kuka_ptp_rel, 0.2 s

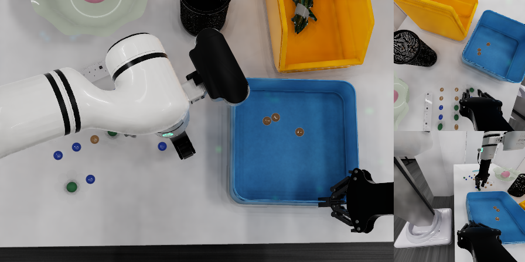R joints 5 109 -66 -68 -119 -102 67, 218 -216 51, 2 67 -74, 100 -3 1, 3. L joints -72 -110 143 59 112 67 -181, 324 3 38, 4 -10 -99, -91 -42 0, 27. Camera 149 2 850, 22 -3 -98, -1 -100 3

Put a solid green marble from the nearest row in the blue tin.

R: GRIP(0.0)
L: PTP_REL {A1 0.36, A2 -1.20, A3 0.34, A4 -2.06, A5 0.34, A6 -1.16, A7 1.01}
L: GRIP(26.7)
